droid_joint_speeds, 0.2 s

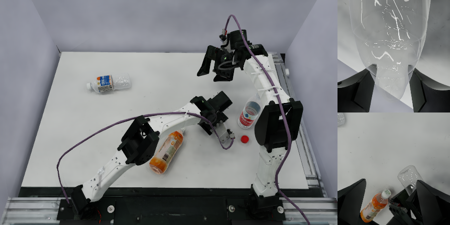R joints 10 119 115 -51 -23 20, 477 -148 191, 45 48 -75, 7 -86 -50, 79. L joints -56 147 132 -49 -9 88, 385 -153 40, 36 -27 -89, -54 72 -44, 50. Camera -157 9 958, 51 0 -86, 0 -100 0

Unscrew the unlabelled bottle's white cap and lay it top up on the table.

[-0.03, -0.06, 0.01, -0.05, -0.03, 0.16, 0.20, -0.01, -0.29, -0.16, -0.12, 0.00, -0.04, 0.92]
